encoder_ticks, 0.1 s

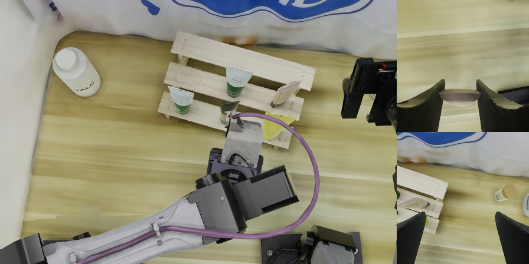R joints -17 58 74 -50 -14 -10, 277 -275 298, 83 0 -56, 1 -100 1, 87. L joints -71 89 70 -54 -22 -56, 138 -56 120, 45 -13 -89, -21 -98 4, 39. Camera 80 6 905, 20 -1 -98, -3 -100 0
1859,2713,2888,1474,1890,1935,87,1240,3057,2842,1429,1792,1406,39

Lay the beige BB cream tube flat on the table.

1859,2713,2888,1474,1890,1935,87,1268,3075,2748,1567,1725,1450,34
